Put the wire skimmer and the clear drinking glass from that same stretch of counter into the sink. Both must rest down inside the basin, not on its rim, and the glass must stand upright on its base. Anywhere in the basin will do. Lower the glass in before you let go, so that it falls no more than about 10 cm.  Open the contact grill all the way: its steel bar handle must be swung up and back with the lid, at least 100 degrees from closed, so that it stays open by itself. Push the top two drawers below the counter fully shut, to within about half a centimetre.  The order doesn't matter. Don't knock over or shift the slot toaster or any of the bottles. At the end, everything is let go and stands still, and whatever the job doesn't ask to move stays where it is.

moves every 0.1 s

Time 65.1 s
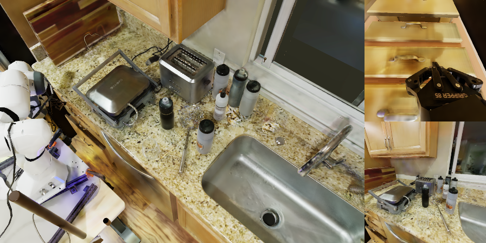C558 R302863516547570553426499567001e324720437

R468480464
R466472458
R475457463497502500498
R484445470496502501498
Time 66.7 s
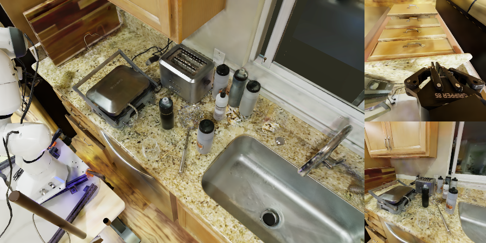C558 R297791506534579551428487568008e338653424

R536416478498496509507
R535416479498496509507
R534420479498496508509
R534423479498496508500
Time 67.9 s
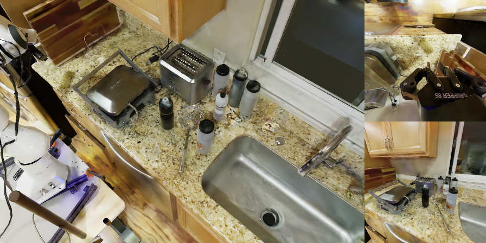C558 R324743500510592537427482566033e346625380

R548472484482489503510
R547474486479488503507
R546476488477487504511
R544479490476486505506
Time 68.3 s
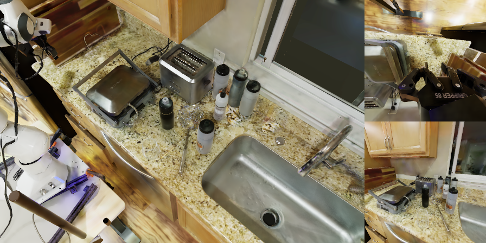C558 R341736494505599514420496560047e347624377

R545483491476486506511
R547487492475486506506
R552491489475485506512
R556492486476484507508
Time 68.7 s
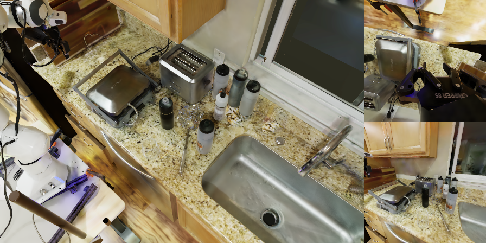C558 R355732489503600492414506551056e351625381

R560494480478484507511
R563494475481483506505
R563496468486483504507
R562497462489483504500
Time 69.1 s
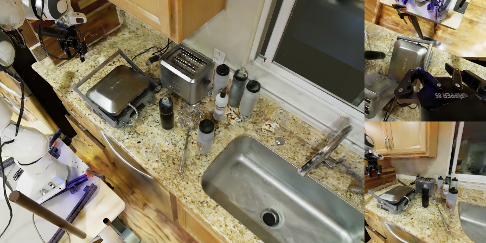C558 R373732480500596471407511536067e356627388

R558498454494484504505
R556500448498484504500
R554501441500484504500
R553500437503484503500
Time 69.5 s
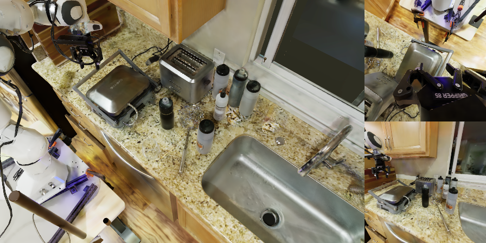C558 R394733465501593463403509520072e358626384

R552501437505484503500
R551502438506484502500
R551503438507484502505
R550504440507484502505
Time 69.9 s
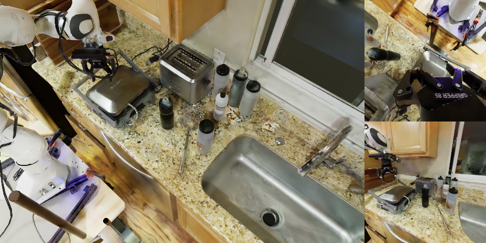C558 R410734447503594465400506507075e356624373

R550505440507484502506
R550505441506484502500e484497466
R550505442506484502500e485498471
R551505443506484502500
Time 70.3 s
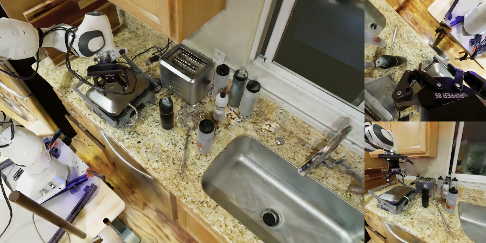C558 R427736428504594467400502494079e355623366

R550506445506484502500
R550507446506484502500
R548513449506485501500
R546518451506486501500
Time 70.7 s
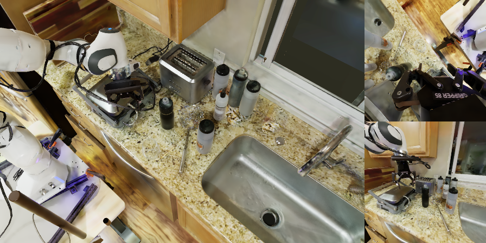C558 R442740411505595471402499482079e356623363

R541528457505488500505
R537536462504489500505
R532545470503491500500
R529551475502492500500
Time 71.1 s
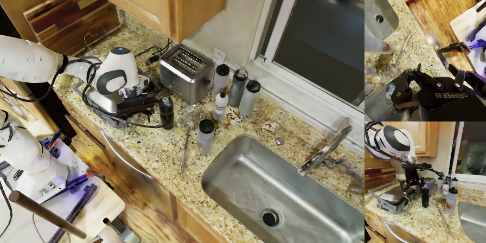C558 R451748400506596473403499475084e359623363

R524550482502494500500
R520547486502495499500
R516537491502496499500
R513528494502497499500
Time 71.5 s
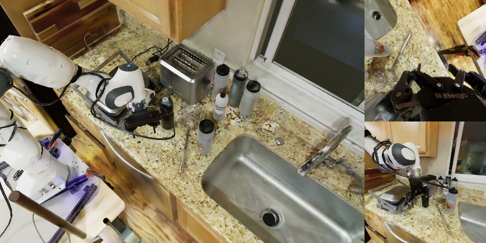C558 R456762394506596473404498472084e369625370

R510516497502497499500
R509506499503497498500
R509500500503498498500
R508497500503498498500
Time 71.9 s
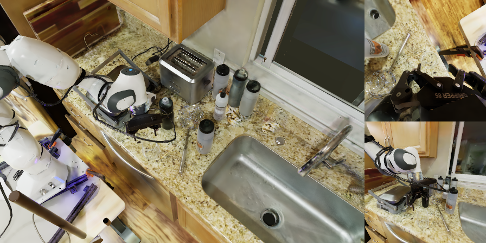C558 R457767393505596473404497472084e372626373

R508497500503498498500
R508497500503498498500
R506497500502498499500
R503498500
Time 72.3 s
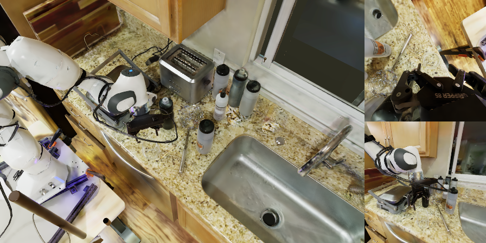C558 R459766393507597475405499470084e372626373

hold
R499499502
R499499502
R498499502
R498499502
R498499501
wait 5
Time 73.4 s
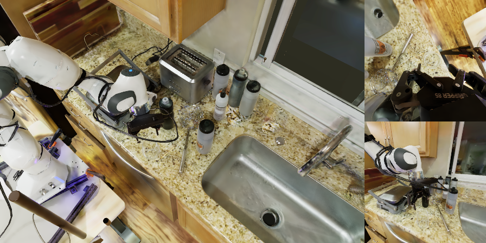C558 R459766393508597475405500470084e372626372

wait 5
R499507498
R500513497
R502522496
R505529496
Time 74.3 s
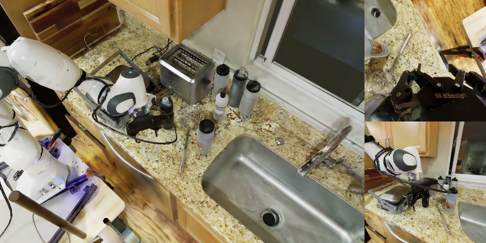C558 R457768392507597475405499470084e373627373

R507535496
R508538496
R509534497
R509530497
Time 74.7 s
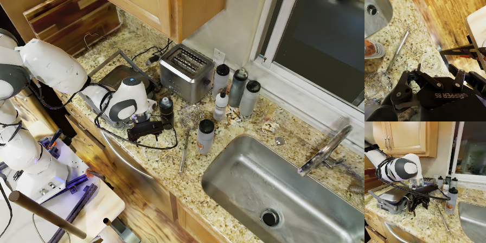C558 R457776391506597475405498470084e377629377

R509521499
R509514500
R509509501
R509507501
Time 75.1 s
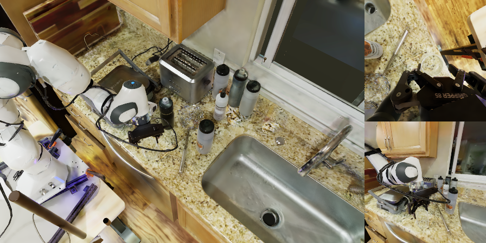C558 R458779391506597476405499469084e380630378

R508506501500500498460
R507504500500501499460
R504503500500501499460
R502501500499501499460
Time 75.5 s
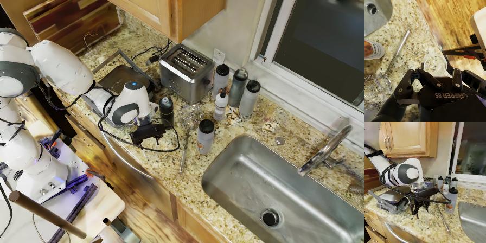C558 R460780391507597476405500469069e382631380

R500500500500500500460
R499500500500500500460
R499500500500500500460
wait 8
R500492500
R501483499
R505468497
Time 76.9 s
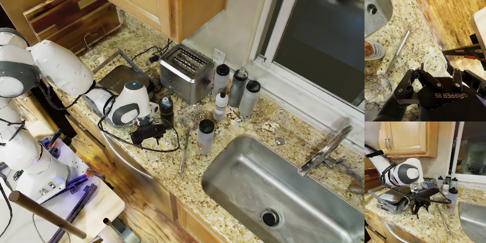C558 R460780391508597476405500470069e381631379

R510453495
R518445489499499500490
R524444484498497500490
R534454476497495501490
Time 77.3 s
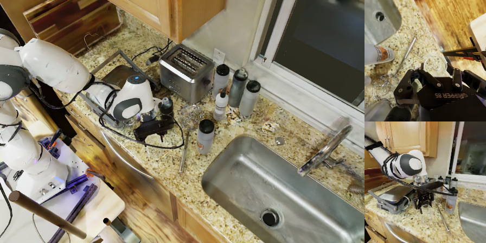C558 R467769388510596475404502471069e378629376

R543465469496494501490
R553478463496494501490
R561487460495493501490
R566494460495492502490
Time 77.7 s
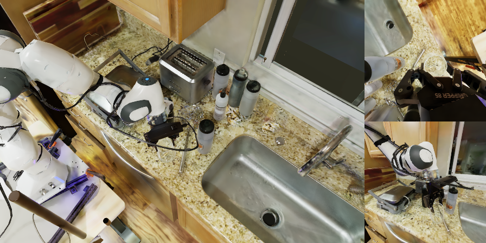C558 R481762378513596473406503466069e381630375

R570498462495491502490
R573500465496489502490
R575501467497487502490
R577502469499485501490
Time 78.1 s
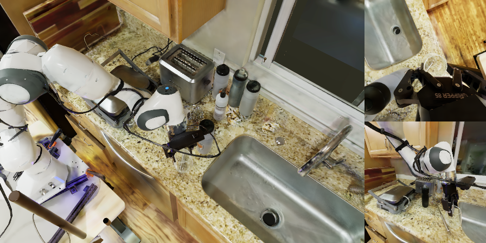C558 R500763366515595471409501458069e392636377

R578503470501484501490
R579503472502482501490
R580503472503480501490
R581504474503479501490
